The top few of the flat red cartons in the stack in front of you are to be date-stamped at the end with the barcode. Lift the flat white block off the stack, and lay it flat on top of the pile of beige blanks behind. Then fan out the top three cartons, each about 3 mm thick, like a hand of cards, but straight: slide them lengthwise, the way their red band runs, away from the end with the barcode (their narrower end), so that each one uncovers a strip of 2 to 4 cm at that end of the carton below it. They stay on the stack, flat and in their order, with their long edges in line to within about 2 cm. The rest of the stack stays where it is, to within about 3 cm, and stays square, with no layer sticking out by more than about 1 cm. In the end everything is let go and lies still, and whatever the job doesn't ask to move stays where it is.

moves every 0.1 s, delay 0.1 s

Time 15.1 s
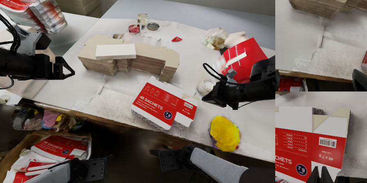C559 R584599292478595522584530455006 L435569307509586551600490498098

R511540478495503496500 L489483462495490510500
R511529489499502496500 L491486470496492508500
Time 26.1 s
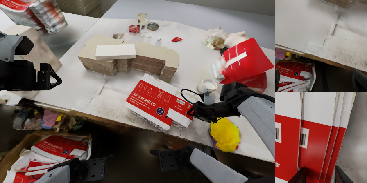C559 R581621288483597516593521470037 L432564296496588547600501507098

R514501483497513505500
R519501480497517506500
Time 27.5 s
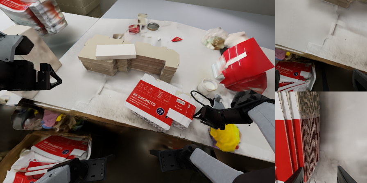C559 R588621283483597518585524453049 L432564296496588547600501507098

hold
hold
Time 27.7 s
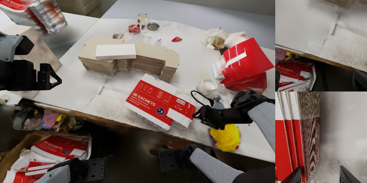C559 R588621283482597518585524453049 L432564296496588547600501507098

hold
R495500507501496499500
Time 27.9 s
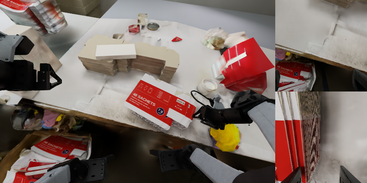C559 R588621283482597518585524453049 L432564296496588547600501507098

R490500514503491498500
R483500519504486497493
R478499520504484497493
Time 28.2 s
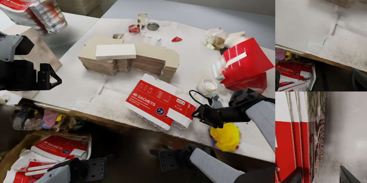C559 R586621286483597519588524460046 L432564296496588547600501507098

R482499515503488498500
R489500509502492498500
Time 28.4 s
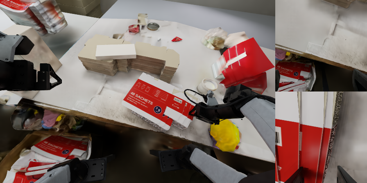C559 R582621289482597518592524468042 L432564296496588547600501507098

R503500494498504501500
R512501481495511503500
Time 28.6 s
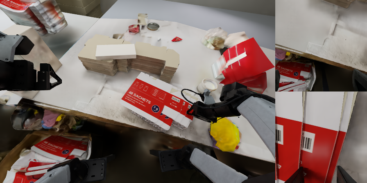C559 R581621289482596519592524470042 L432564296496588547600501507098

R515501478494514504500
R514501479495513503500
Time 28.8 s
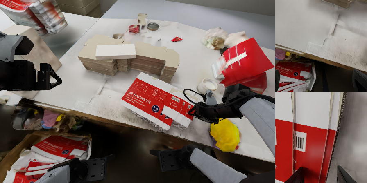C559 R585621286482596519589524461042 L432564296496588547600501507098

R507500487496507502485
R503500493498503500485
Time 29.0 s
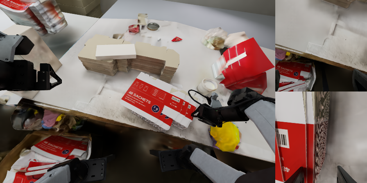C559 R587621285482596519586525456035 L432564296496588547600501507098

R501500496498501500492
R500500496
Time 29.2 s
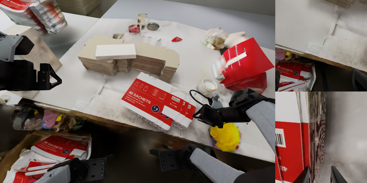C559 R587621284482596519586525456028 L432564296496588547600501507098

R500500496
R500500497
R500500496
R500500496
R501500497
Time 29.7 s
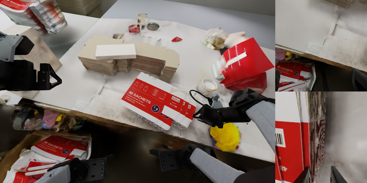C559 R587621284481596519586525455027 L432564296496588547600501507098

R501500498
hold
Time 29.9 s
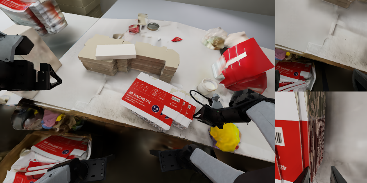C559 R587621284481597518586525455027 L432564296496588547600501507098

hold
hold
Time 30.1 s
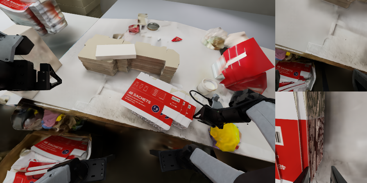C559 R587621284482597518586525455027 L432564296496588547600501507098

hold
hold
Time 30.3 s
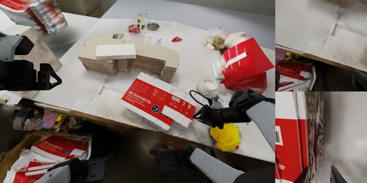C559 R587621283482597518586524455027 L432564296496588547600501507098

R500500501500500499505
R500500501500500500505
hold
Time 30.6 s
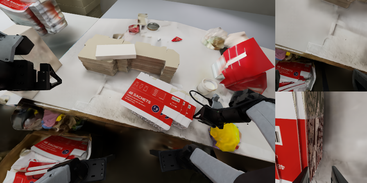C559 R587621283482597517586524455032 L432564296496588547600501507098

hold
hold
